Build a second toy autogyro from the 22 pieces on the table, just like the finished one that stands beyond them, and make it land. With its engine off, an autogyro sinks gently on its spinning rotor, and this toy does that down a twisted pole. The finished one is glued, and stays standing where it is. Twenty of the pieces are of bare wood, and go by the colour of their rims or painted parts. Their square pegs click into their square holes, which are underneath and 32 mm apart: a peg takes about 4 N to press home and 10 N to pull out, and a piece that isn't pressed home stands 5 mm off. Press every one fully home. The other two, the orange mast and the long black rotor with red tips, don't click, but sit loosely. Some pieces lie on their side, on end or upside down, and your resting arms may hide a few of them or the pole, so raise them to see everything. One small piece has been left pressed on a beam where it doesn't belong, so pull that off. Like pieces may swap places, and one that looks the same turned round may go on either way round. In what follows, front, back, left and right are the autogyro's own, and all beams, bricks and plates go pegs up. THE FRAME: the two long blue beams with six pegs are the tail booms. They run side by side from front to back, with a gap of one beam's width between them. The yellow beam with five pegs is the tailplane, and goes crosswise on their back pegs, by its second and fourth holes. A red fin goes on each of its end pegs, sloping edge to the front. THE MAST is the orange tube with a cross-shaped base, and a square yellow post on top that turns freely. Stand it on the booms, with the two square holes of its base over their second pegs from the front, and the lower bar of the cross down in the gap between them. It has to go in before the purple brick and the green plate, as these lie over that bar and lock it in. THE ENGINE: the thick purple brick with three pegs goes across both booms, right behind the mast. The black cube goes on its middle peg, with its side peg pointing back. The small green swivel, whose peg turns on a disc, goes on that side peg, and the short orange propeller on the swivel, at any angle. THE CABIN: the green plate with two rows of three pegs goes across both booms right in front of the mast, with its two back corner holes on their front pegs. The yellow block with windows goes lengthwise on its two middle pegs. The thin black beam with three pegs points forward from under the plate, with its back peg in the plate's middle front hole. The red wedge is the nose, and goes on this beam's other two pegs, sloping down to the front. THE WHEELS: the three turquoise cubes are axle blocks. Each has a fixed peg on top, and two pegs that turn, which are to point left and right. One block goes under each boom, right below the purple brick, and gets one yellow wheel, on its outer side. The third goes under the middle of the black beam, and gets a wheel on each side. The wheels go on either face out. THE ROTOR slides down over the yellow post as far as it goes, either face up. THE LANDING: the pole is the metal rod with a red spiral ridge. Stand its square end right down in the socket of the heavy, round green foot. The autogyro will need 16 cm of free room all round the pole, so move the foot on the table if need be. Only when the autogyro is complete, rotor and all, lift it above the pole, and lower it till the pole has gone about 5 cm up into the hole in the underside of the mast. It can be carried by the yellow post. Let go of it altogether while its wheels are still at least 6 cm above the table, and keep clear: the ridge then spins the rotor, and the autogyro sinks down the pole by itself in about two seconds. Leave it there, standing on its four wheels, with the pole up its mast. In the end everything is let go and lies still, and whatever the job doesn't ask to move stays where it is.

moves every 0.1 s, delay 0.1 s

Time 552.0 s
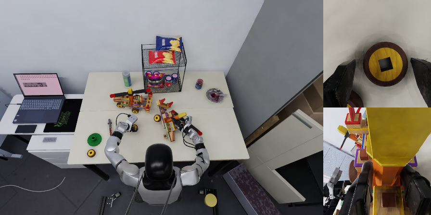C558 R524764391432509572547581534028e564747315 L455785384531587538578500438064e437728324

L501505498499500501460
L501504498499500501460
L501503498499500500460
L501503498499500500460
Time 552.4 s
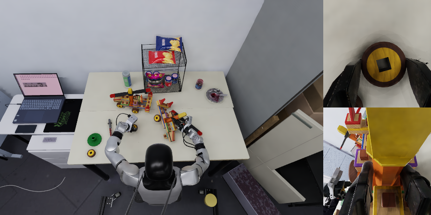C558 R524764391432510572547581534028e564747315 L455785384531587538578499438051e437729324

L500503498499500500460
L501503498499500500460
L501493498
L501484498
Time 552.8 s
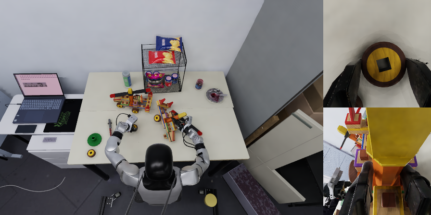C558 R524764391432510572547581534028e564746315 L455785384531587538578499438051e437728324

L512475491503506498490
L524468489509511494490
L536469484513516492490
L540474481513517491490
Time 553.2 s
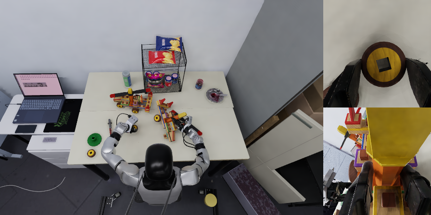C558 R524764391432510572547581534028e564746315 L458780380534586538574501433051e433726321

L540476481514518490490
L540478482514518490490
L539481482515518490490
L538482483515518490490
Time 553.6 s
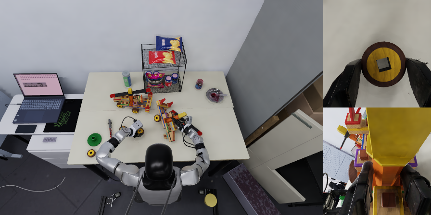C558 R524764391432510572547581534028e564746315 L470776372550577540559504419051e428726314

L536485483515517491490
L536486483515517491490
L536489482515517492490
L536492482515517492490
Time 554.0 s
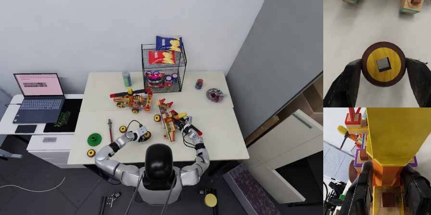C558 R524764391432510572547581534028e564746315 L482774365565565539543511410051e426728311

L537496482514517492490e505520497
L533497485513515493490e507521498
L526496490511512494490
L520495496510509496490
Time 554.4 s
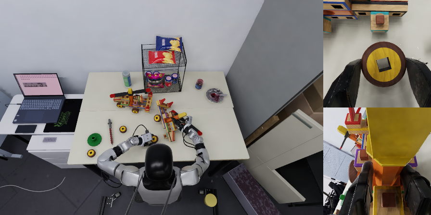C558 R524764391432510572547581534028e564746315 L495775358577554533527520406051e428735310

L516499498507507497490
L513501497505505498490
L510501498504504498490
L509500498503503498490
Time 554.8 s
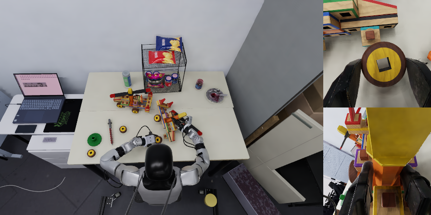C558 R524764391432510572547581534028e564746315 L500775357581550531520526405051e431738311

L508500498503503498490
L508500498503503498490
L508500498503503498490
L507499499502503498490
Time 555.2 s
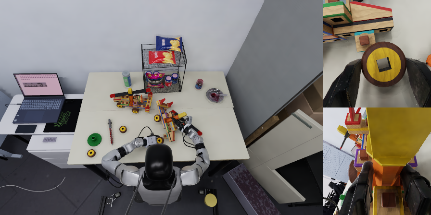C558 R524764391432510572547581534028e564746315 L503777356583548529517528406051e432740312

L504498499502502498490
L502497499
L501496500
L501496500
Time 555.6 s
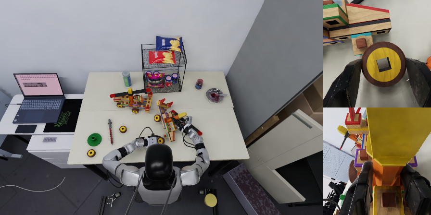C558 R524764391432510572547581534028e564746315 L504777356584547528516529406051e433741312

L501496500
L501495499
L501496499
L501496500
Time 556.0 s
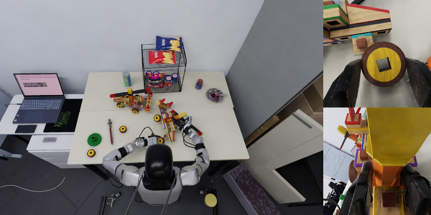C558 R524764391432510572547581534028e564746315 L505777356584546528516529406051e433741312

L500497501
hold
hold
hold
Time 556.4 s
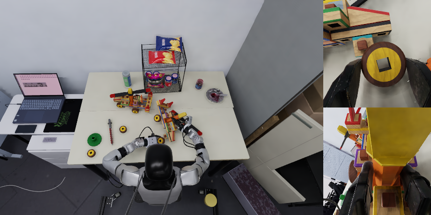C558 R524764391432510572547581534028e564746315 L505777356584546528515530406051e433741312

hold
L505495507501501501490
L510489515501502501490
L510490517501502501490
L506494515
L503496511
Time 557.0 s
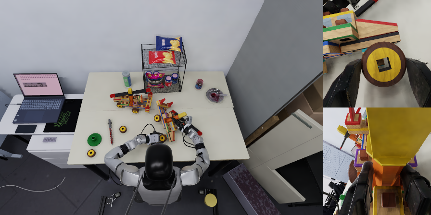C558 R524764391432510572547581534028e564746315 L508773359585546526512532406051e435740316

L503496509500500501490
L502499507
L502501506
L502502505
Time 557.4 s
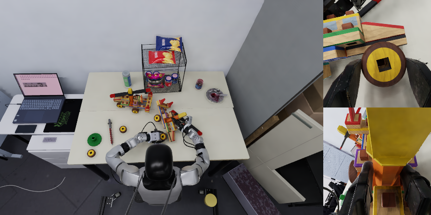C558 R524764391432510572547581534028e564746315 L509772362585546526511532406051e437740318

L502501504
L502500503
L501500502
L501500502
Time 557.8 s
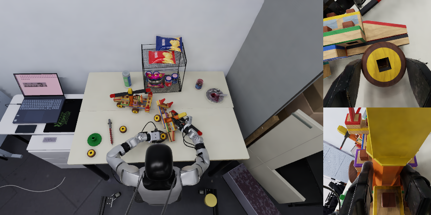C558 R524764391432510572547581534028e564746315 L509773362585546526512532406051e437741318

L501500502
L501500502
hold
hold
hold
